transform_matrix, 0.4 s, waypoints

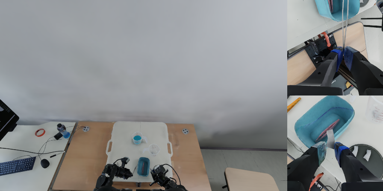R 231 -81 106, 61 54 -58, 60 -79 -9, 11. L 194 70 140, 7 -62 -78, -32 -76 57, 2. Camera -88 14 1238, 70 -1 -72, 1 -100 3
right matrix: 0.508 0.605 0.613 0.231 0.295 -0.791 0.536 -0.081 0.809 -0.092 -0.580 0.106; gripper: 0.011
left matrix: 0.946 -0.318 0.067 0.194 -0.212 -0.759 -0.616 0.070 0.247 0.568 -0.785 0.140; gripper: 0.002

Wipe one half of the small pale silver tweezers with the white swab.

right matrix: 0.293 0.797 0.529 0.217 0.317 -0.603 0.733 -0.041 0.902 -0.047 -0.429 0.142; gripper: 0.000
left matrix: 0.938 -0.347 0.011 0.197 -0.236 -0.661 -0.713 0.060 0.254 0.666 -0.701 0.169; gripper: 0.000
